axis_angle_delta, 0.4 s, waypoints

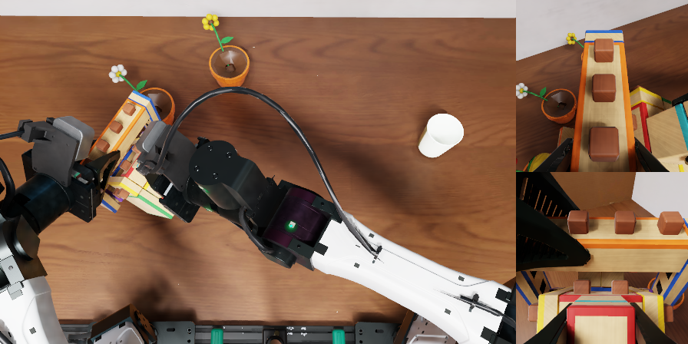R 245 184 326, 44 82 -38, 88 -47 2, 32. L 256 250 337, 77 -41 -49, -47 -88 0, 31. Camera 24 31 901, 34 0 -94, 0 -100 0

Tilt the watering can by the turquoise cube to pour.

right position: 0.1 -0.2 -1.4; rotation: 0.60 0.01 -0.80 0.6; gripper: 3.0
left position: -0.1 -0.1 0.1; rotation: -0.41 0.91 -0.09 0.7; gripper: 0.0
